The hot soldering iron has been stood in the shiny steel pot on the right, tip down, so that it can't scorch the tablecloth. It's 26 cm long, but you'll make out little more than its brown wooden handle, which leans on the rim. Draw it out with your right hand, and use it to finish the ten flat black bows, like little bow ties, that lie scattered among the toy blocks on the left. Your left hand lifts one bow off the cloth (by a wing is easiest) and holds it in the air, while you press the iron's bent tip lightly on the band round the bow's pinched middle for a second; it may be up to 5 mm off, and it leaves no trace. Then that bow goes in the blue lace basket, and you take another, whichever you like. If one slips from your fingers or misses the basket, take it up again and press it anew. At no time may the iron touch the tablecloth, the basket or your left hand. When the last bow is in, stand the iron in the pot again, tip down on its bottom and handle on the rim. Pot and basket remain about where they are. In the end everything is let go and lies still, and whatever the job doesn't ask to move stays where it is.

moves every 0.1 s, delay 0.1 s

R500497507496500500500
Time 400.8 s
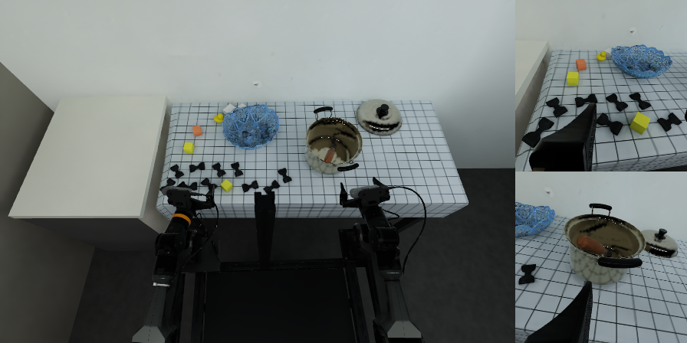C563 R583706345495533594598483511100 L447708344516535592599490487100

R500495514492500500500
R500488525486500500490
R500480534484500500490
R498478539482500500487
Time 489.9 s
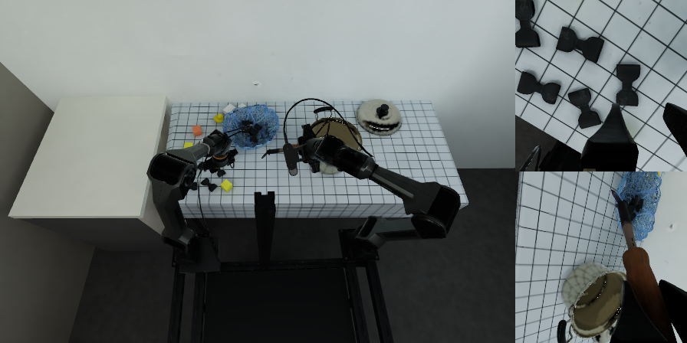C563 R534683365481581556476441577029 L460737376486598516584503555050

L496504494
L497502495
L498501495
L498501496
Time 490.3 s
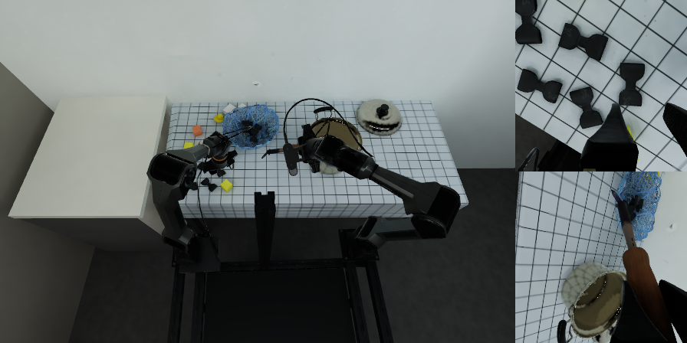C563 R534683365481581556476441577029 L459737376486598516583503556050

L498501496
L498501496
L498500496
L498500497
hold
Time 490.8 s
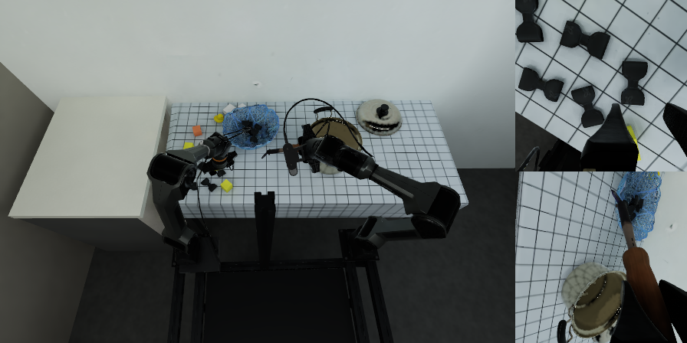C563 R534683365481581556476441577029 L459738375485598515583504556050

hold
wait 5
L500510500501500499500
L501517501
L501520501501500498500
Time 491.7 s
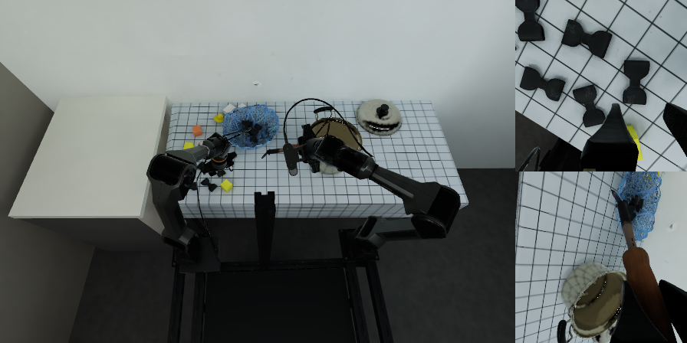C563 R534683365481581556476441577029 L459739374486598516583503556050

L501520501
L500519501
L499517501
L499515501
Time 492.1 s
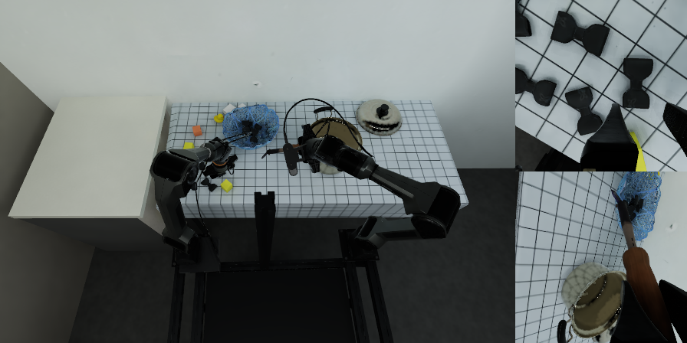C563 R534683365481581556476441577029 L459744375487598517583501555050

L499514500
L499513500
L499511500
L498510500
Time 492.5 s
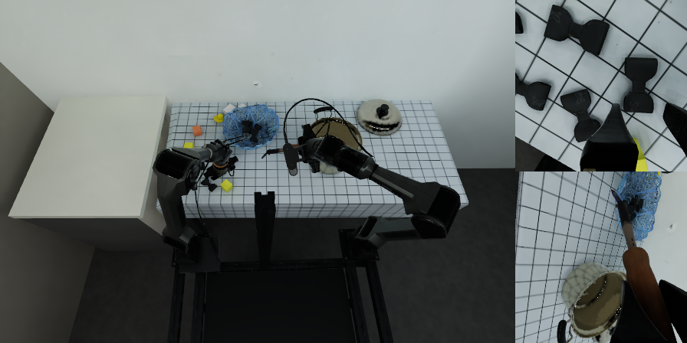C563 R534683365481581556476441577029 L459747375487598517583501555050

L498509499
L498508499
L498506499
L499505500
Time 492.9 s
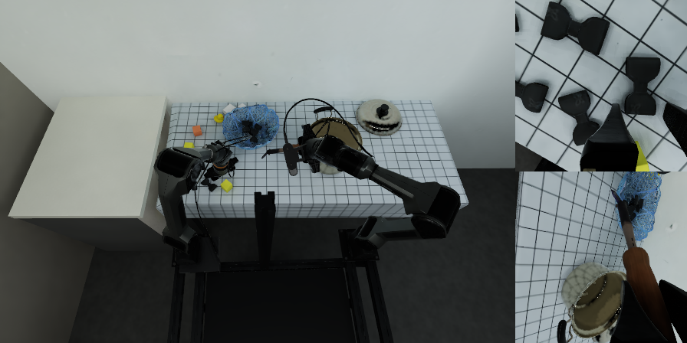C563 R534683365481581556476441577029 L459748375487598517583501555050

L499505500499499500495
L499505500499499500495
L499504500499499500494
L499502501
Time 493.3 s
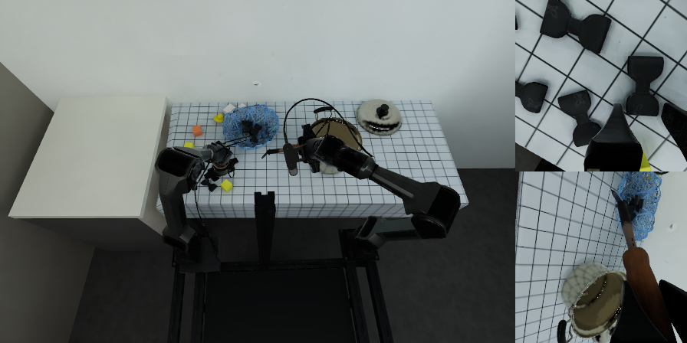C563 R534683365481581556476441577029 L459749374487598516583502555045

L500500501500500499495
hold
L501499501500500499460
L501499500500500500460
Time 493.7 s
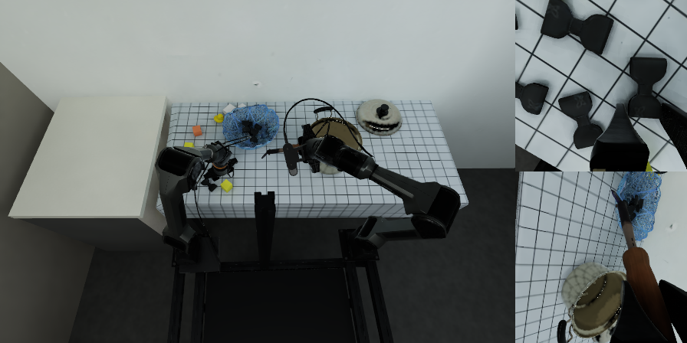C563 R534683365481581556476441577029 L459750375487598516583502556032

L501499500500500500469
L500499500500500500468
L500500500500500500469
hold
L501490500500502500490
L501481500500504499490
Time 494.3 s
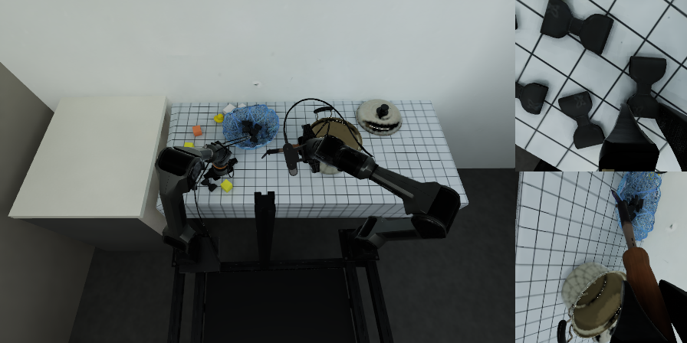C563 R534683365481581556476441577029 L459750375487598516583501556032

L502475501500511497490
L502473501499517496490
L503474502499521495490
L504474502498523494490
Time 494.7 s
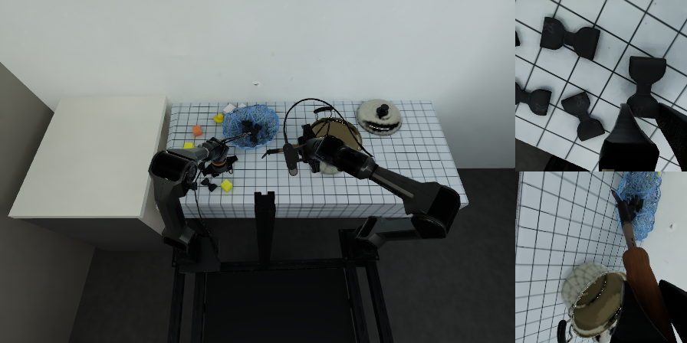C563 R534683365481581556476441577029 L460743375493598517589498545032

L507475502498524494490
L509476503498525494490
L511478503499525494490
L512479504499525493490
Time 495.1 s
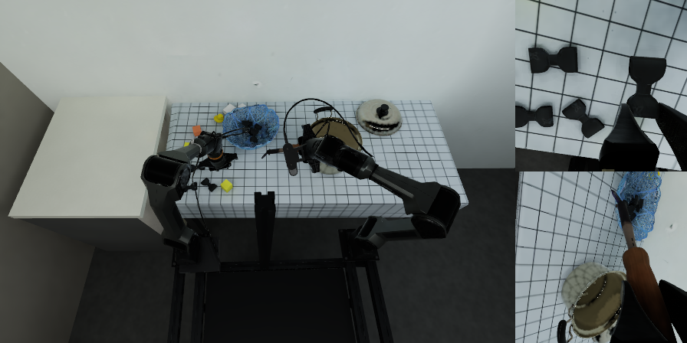C563 R534683365481581556476441577029 L463735376506599514598492517032

L515480505499525493490
L517480506498525493490
R494498507501499500490 L518481506498524494490
R488496514501498500490 L518483505498524494490
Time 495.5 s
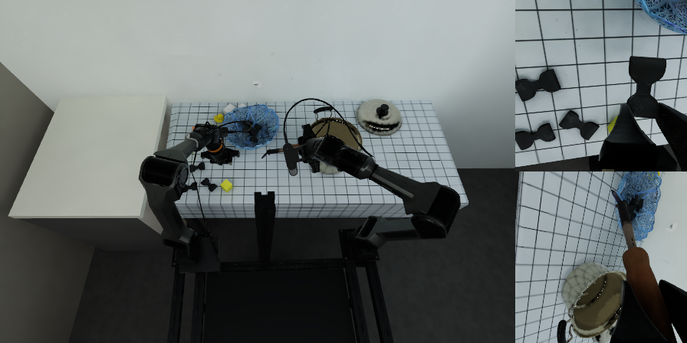C563 R534683365480581556476441577029 L468728379518598510598484490032

R479495524501496500490 L515488503497521495490
R474494531500494500490 L513490502497519495490
R476495527501494501490 L509494501498513497490
R475497524501494501490 L506496500498510498490
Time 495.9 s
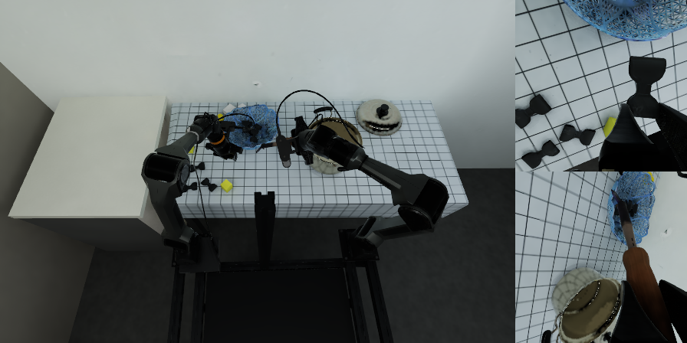C563 R528681372479581555474441576029 L472725381524597505593478471032

R476499521501495501490 L504497500498507498490
R478500519501496501490 L504497500498506498490
R480503514501497501490 L502498499499503499490
R482504510
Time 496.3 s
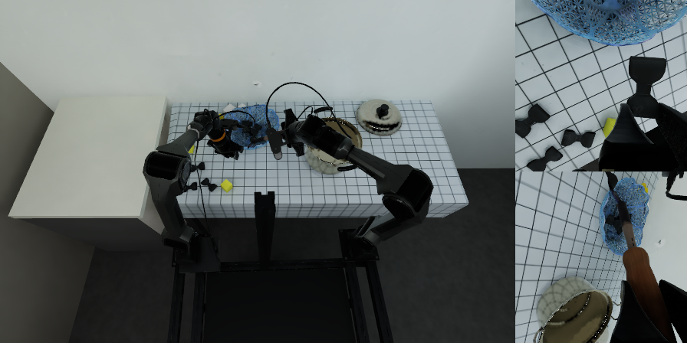C563 R521681378476581554471441575029 L473724381526597502590476464032

R484505507
R486504506
R487502505
R488502504
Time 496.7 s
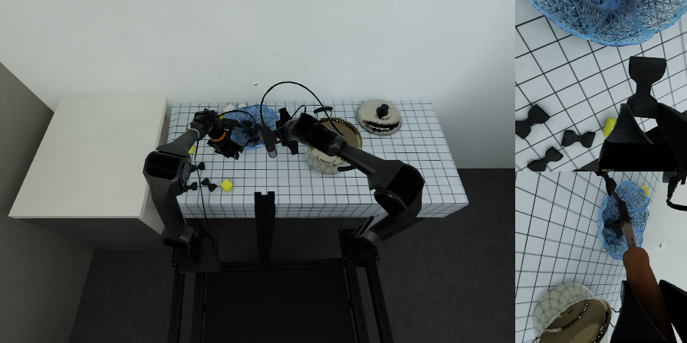C563 R517684381476581553470442576029 L474724381526596502590476463032

R488502503
R488502503
R490501503
R493500503
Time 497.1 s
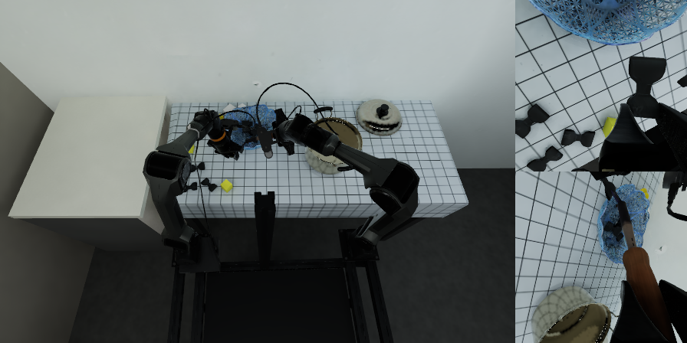C563 R514685381476581553470442576029 L474724381526596501590476463032

R495499502
R496498502
R496498502
R496498502
R497498502
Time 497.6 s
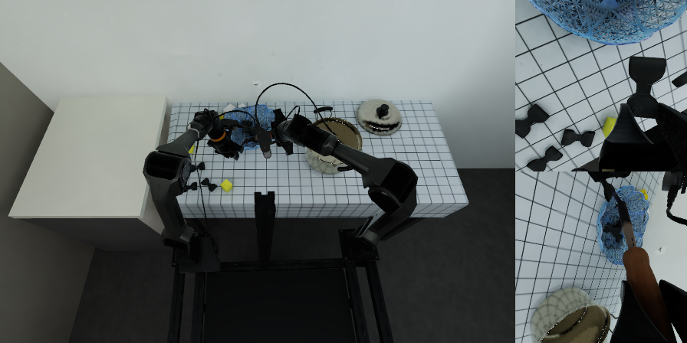C563 R513685381476581554470441575029 L474724381526596501590476463032

R498499501
hold
hold
hold
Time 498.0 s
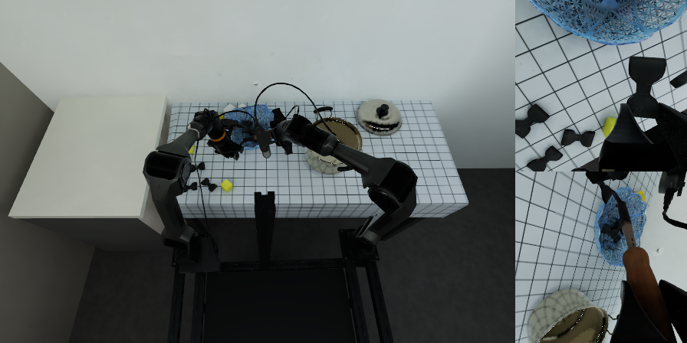C563 R513685382475580554470440575029 L474724381526596501590476463032

hold
R496506498
R493510497
R492513496
R496514496
R499514497
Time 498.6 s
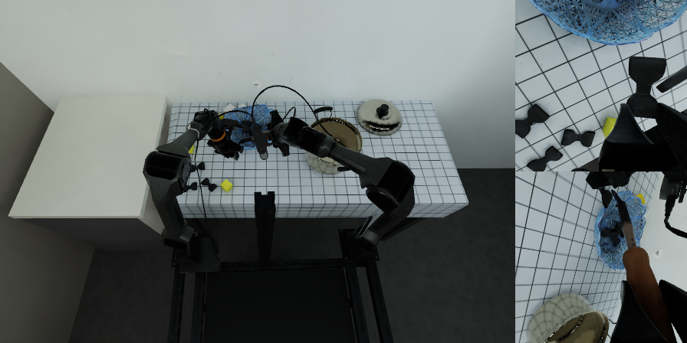C563 R510686381474580555471440574029 L474724381526596501590476463032

R501513498
R502512498
R502512498
R503512497
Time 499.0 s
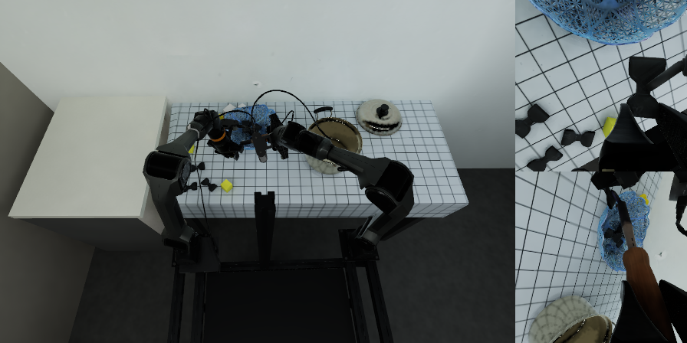C563 R510690380475580555471440574029 L474724381526596501590476463032

R502509498
R502506498
R502504498
R503504498
